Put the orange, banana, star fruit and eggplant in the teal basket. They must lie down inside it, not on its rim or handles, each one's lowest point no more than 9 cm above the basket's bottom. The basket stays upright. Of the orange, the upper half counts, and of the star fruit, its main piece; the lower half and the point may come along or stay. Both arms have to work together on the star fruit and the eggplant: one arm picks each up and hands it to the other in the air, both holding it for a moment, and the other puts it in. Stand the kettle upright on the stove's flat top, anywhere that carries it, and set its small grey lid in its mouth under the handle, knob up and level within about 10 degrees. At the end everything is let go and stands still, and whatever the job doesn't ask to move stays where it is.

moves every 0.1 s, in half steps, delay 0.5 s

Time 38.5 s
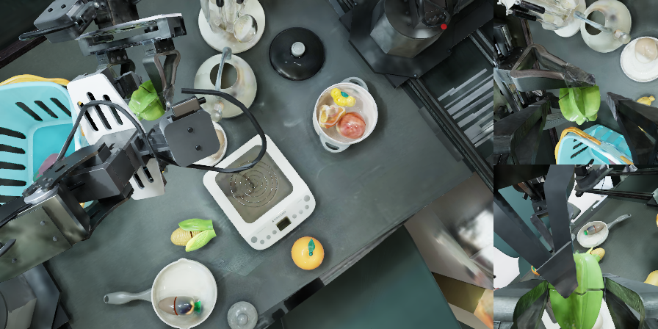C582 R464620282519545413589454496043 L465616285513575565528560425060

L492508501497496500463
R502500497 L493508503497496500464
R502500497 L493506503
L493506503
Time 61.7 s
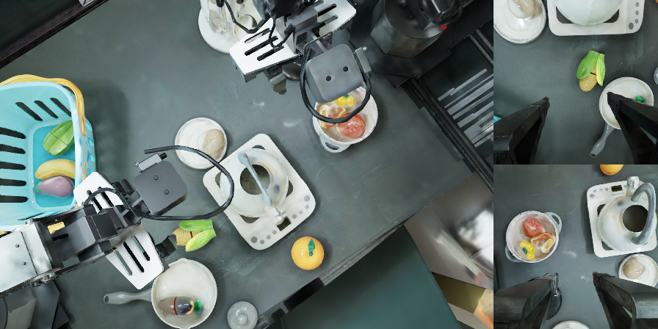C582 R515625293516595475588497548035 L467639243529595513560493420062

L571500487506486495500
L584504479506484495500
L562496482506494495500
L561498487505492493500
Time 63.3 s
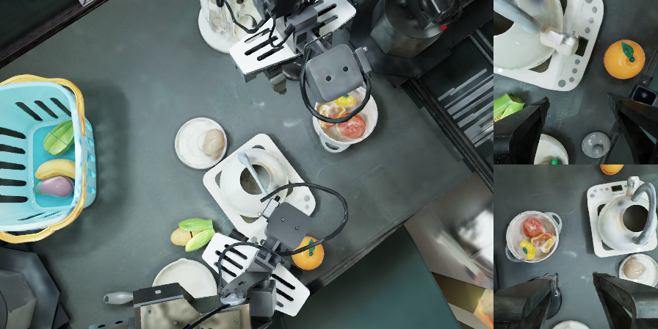C582 R515625293517595475588497548035 L506655230520595524585495448062

L540482496504494491500
L534480497506496492500
L531478498505498493500
L528478498505498493500
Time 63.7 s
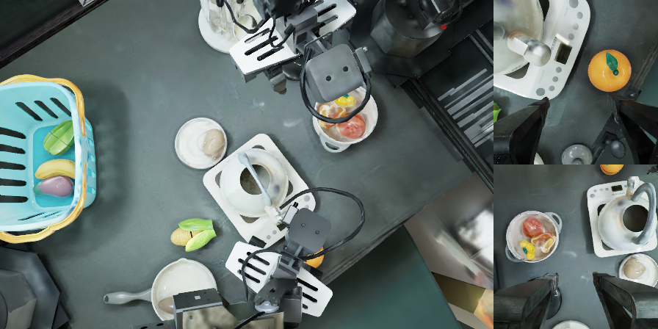C582 R515625293517595475588497548035 L514659229518595526589496454062

L530476496504496491500
L530478496504496491500
L526476499504498491500
L520472500503500492500
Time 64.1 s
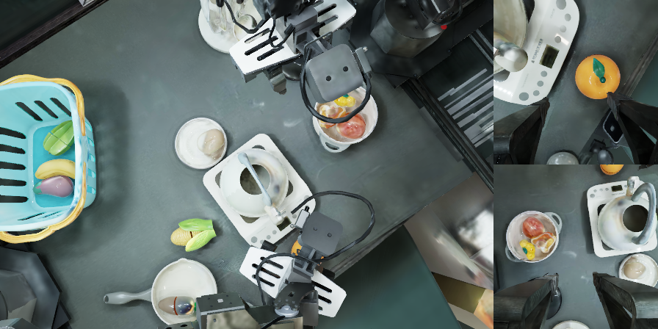C582 R515625293517595475588497548035 L518661229517595527590496457062

L517468500505500493500
L514470500505502493500
L513470499503502492500
L514468498504502491500
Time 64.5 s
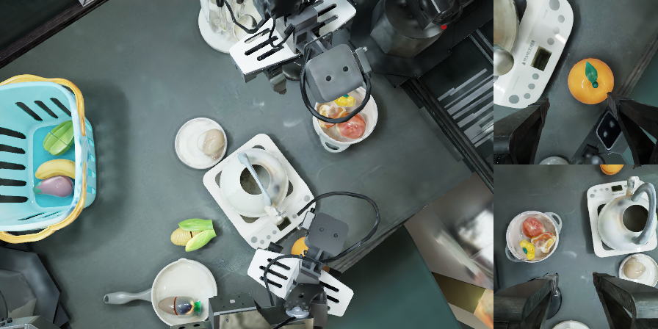C582 R515625293517595475588497548035 L520662228517595527591496459062

L512472501503500492500
L510472500502500494500
L506478502
L502484501
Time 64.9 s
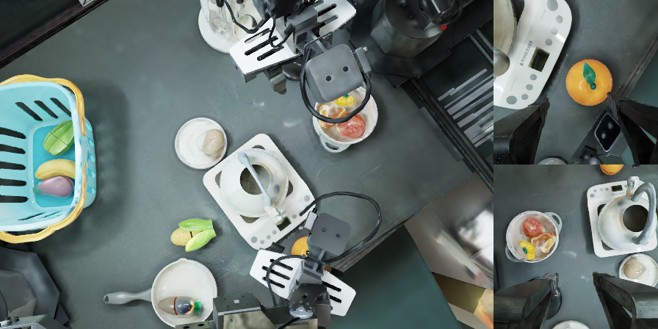C582 R515625293517595475588497548035 L521662228517595528591496459062

L500492500
hold
hold
hold
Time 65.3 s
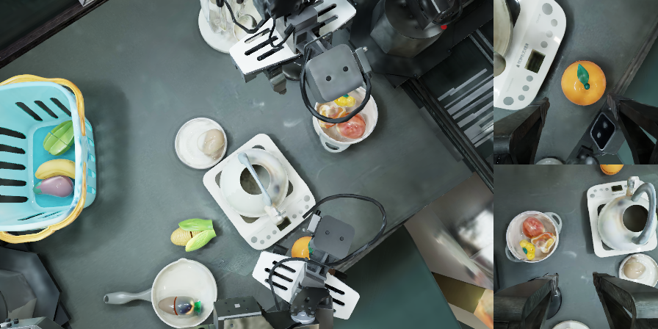C582 R515625293517595475588497548035 L522660228519594529591494459062

L506516502
L511530505501502498500
L513544506
L510556507
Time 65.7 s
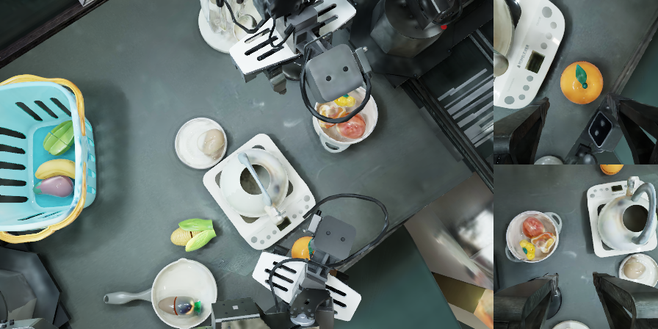C582 R515625293517595475588497548035 L523659228520594529591493459062

L501556506
L498550506
L497548508501498506500
L494550508500500507500
L493544507500500507500
L493542507498500506500
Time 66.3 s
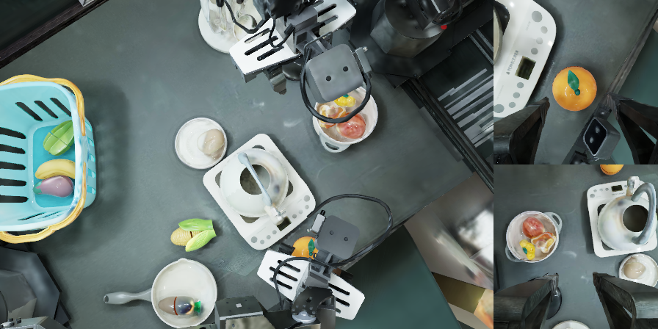C582 R515625293517595475588497548035 L526662228523593529590491458062

L493544507498498506500
L491546509498498506500
L490548507500500507500
L490546507500498507500
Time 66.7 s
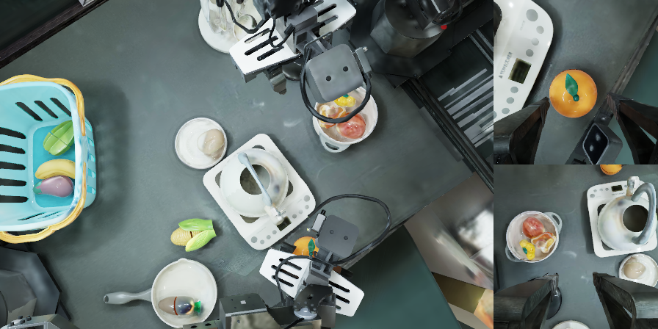C582 R515625293517595475588497548035 L526665228523593530590491458062

L489544502499500509500
L488540499497500508500
L490534500498500506500
L490532500498500506460
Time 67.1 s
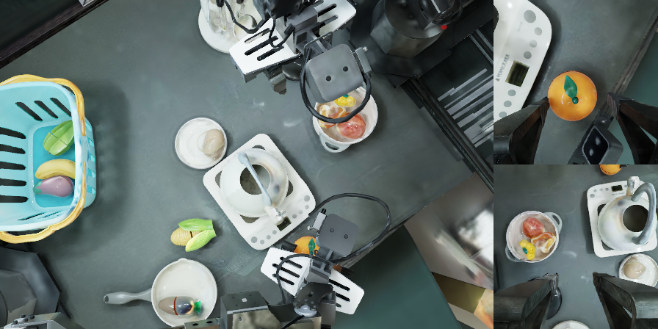C582 R515625293517595475588497548035 L527665229524592530590490458062

L489532502500500507460
L492526501498500506460
L489526502498500506460
L492524501498500506460
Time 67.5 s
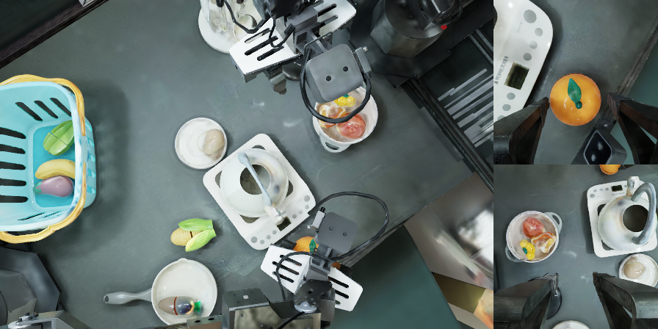C582 R515625293517595475588497548035 L527667230524593530590490458062

L492524501
L490524503
L490524503
L490524503
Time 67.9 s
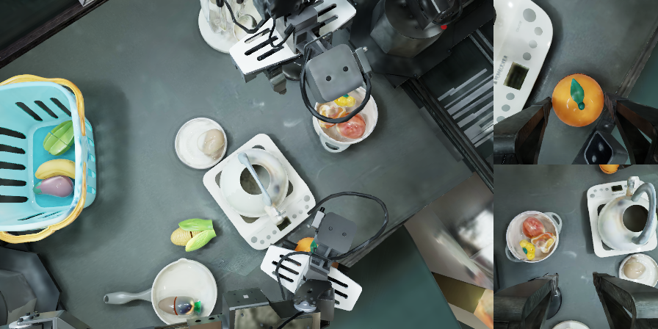C582 R515625293517595475588497548035 L527668229523593530590491458056

L492524504
L490524503
L490524503
L492524501
L492524501
L490524503
L490524503
L493524503
L492524501
L493516503499498504514
L497510500499498504507
L496512499499500504506
hold
L506496502
L506500502
L504504501
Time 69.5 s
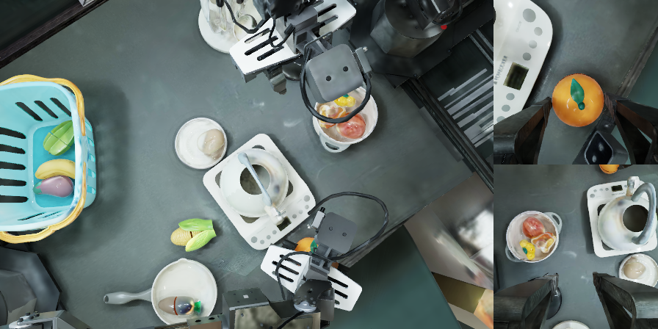C582 R515625293517595475588497548035 L526670229521593529590493458061

L504506501
L502502501
hold
L502500501500500500460
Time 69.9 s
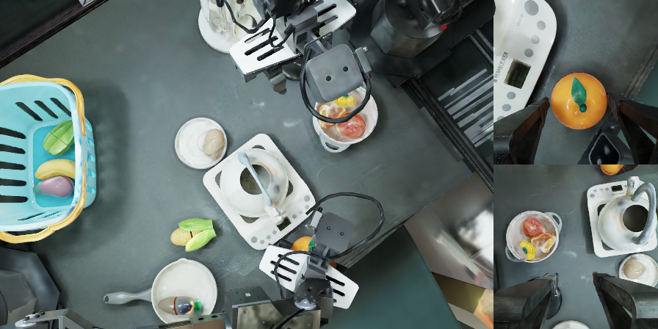C582 R515625293517595475588497548035 L526671229520593529591493458062

L502500501500500500460
L502498501500498500460
L502498501500500500460
L502498501500500500460
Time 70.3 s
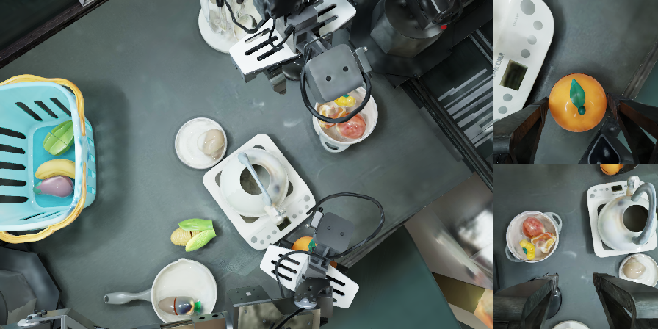C582 R515625293517595475588497548035 L526671229521593529590493458062

hold
hold
hold
hold
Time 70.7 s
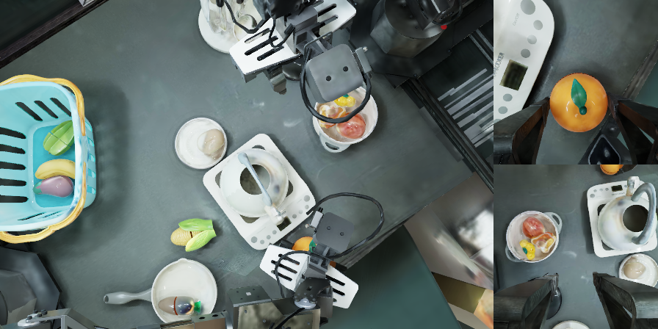C582 R515625293517595475588497548035 L526671229521593529590493458059

L498476499
L495454497
L490426493
L490402490
L490388490500502493490
L472398497502504494490
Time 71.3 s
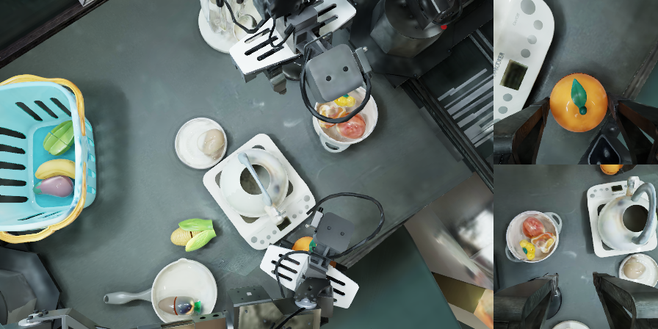C582 R515625293517595475588497548035 L525671229520594529591494458059

L457408506502504494490
L444418514
L458444514
L453454521
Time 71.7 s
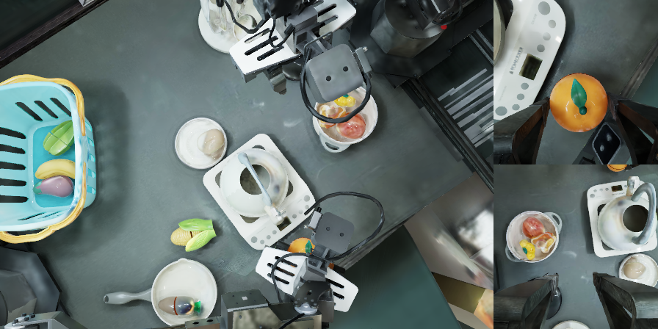C582 R515625293517595475588497548035 L522662229517594529591496459059

L441456524500502500490
L430448529
L449460523
L448464522501502498490
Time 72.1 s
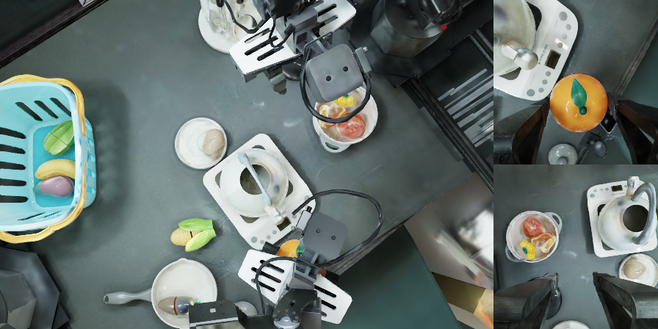C582 R515625293517595475588497548035 L516650230520593530590494457059

L439464520
L428456525501504498490
L448468522
L448472522
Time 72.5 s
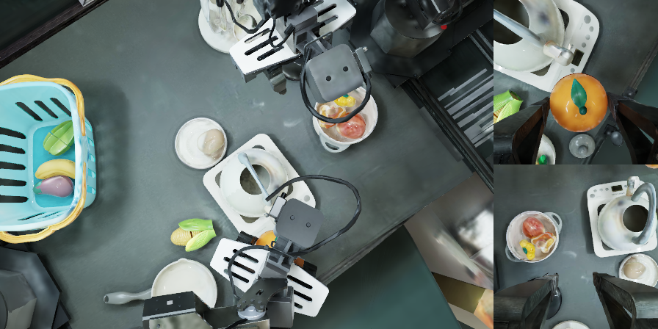C582 R515625293517595475588497548035 L507645234519594529590495457059

L438476522500504500490
L424470527
L445478522
L443486521
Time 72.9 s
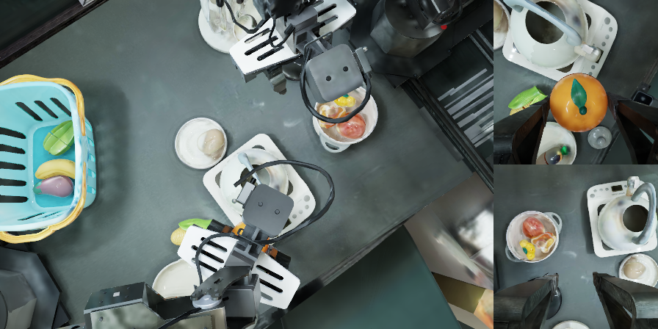C582 R515625293517595475588497548035 L496638239519593530589496456059

L436488521500504500490
L424484527
L444490519
L443494518
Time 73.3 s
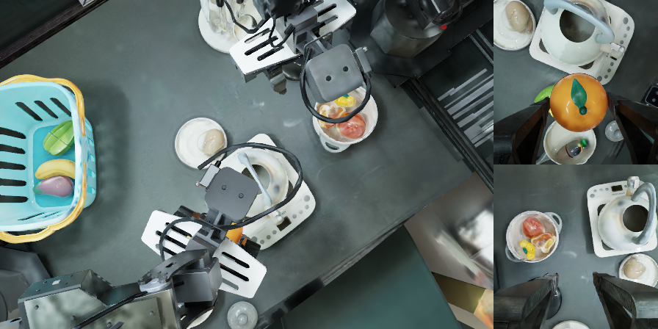C582 R515625293517595475588497548035 L486634243520593530589496454059

L434500520502504501490
L421498528
L444500519
L446502518499502502490
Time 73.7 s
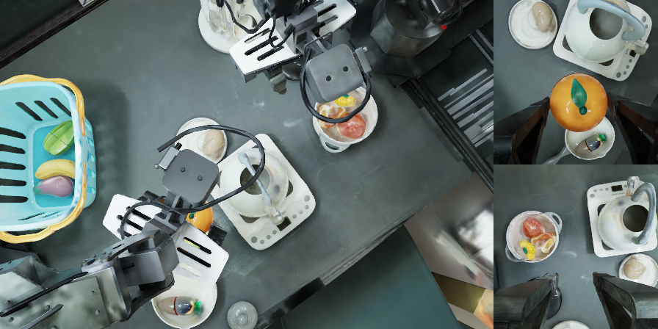C582 R515625293517595475588497548035 L476632248520593530588496453059

L437506519
L423508526
L444508519
L446508518500502500490
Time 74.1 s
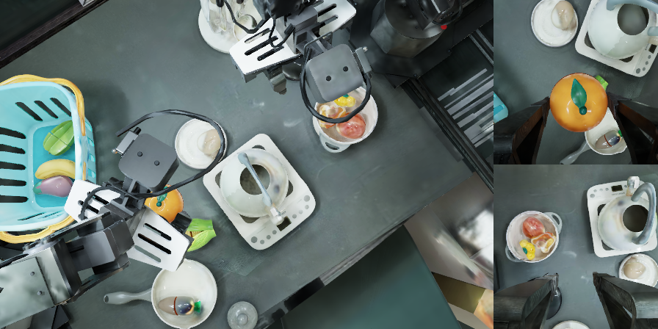C582 R515625293517595475588497548035 L465631252520593530588496452059

L437510519
L423510526
L444510519
L447510516499502502490
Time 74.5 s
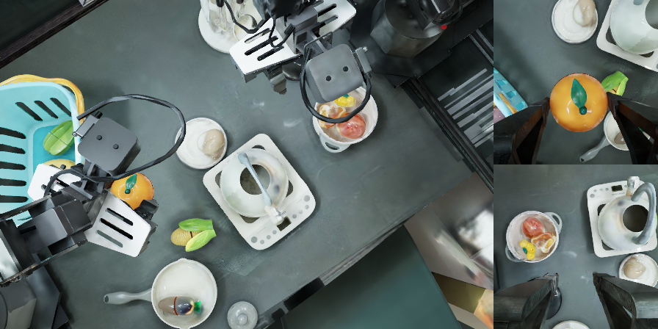C582 R515625293517595475588497548035 L454631256520593530587497451059

L438512518
L425512525
L446510518
L447512516499500502490
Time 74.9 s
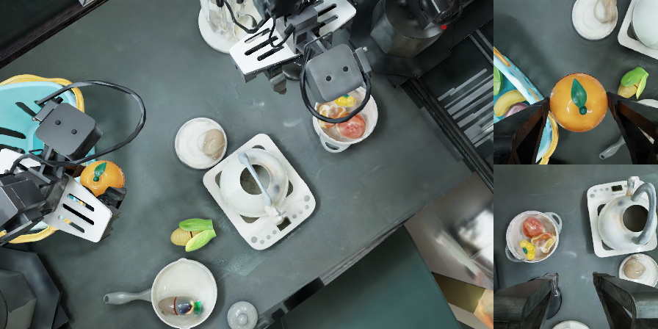C582 R515625293517595475588497548035 L443631261520593531587497450059

L441512517
L425512525
L447512519
L457530519497500500490
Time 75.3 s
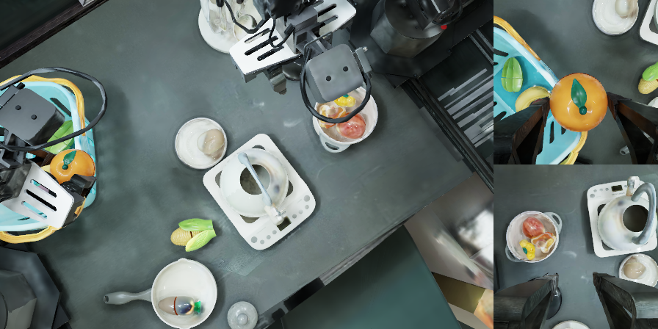C582 R515625293517595475588497548035 L432631265520593531586498449059

L459548520497504500490
L450558526497504500490
L459574523
L476586517
